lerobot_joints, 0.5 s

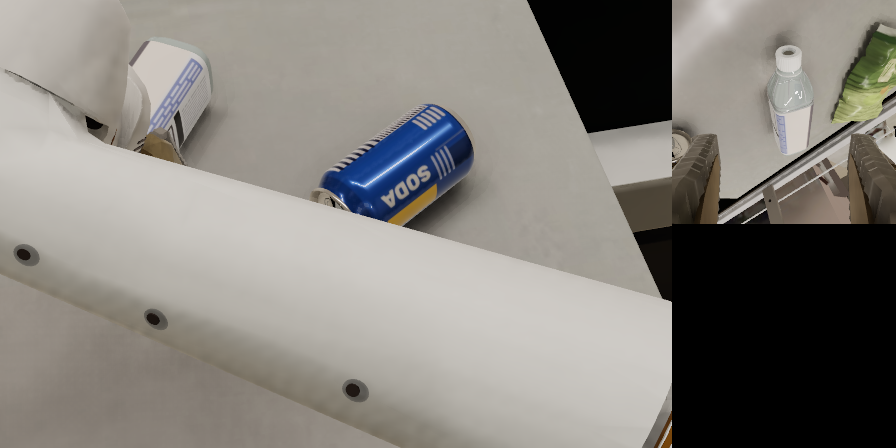R joints 20 12 37 69 -38 81 -84, 631 65 133, 58 -4 -82, 53 78 34, 100. Camera 158 -2 666, 59 -10 -80, -17 -99 0
{"j1.pos": 20.0, "j2.pos": 12.4, "j3.pos": 37.2, "j4.pos": 68.9, "j5.pos": -38.2, "j6.pos": 80.7, "j7.pos": -84.5, "grip.pos": 57}

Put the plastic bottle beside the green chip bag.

{"j1.pos": 20.1, "j2.pos": 11.7, "j3.pos": 37.4, "j4.pos": 68.7, "j5.pos": -38.1, "j6.pos": 80.7, "j7.pos": -84.6, "grip.pos": 57}
